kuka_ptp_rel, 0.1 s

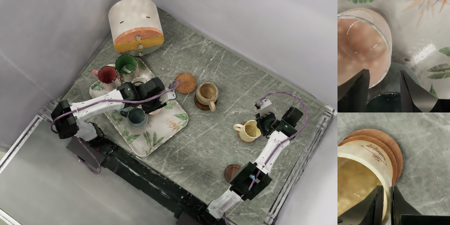R joints -5 123 106 -58 -33 -65, 465 -287 109, 28 52 -81, 89 -45 2, 6. L joints -31 81 65 -47 4 8, 263 141 149, 36 -30 -88, -64 -77 1, 26. Camera -21 -125 1439, 22 15 -96, 56 -83 0

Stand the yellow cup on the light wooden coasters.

R: PTP_REL {A1 -0.01, A2 0.03, A3 0.01, A4 0.06, A5 -0.20, A6 0.02}
R: GRIP(0.0)
L: GRIP(27.0)
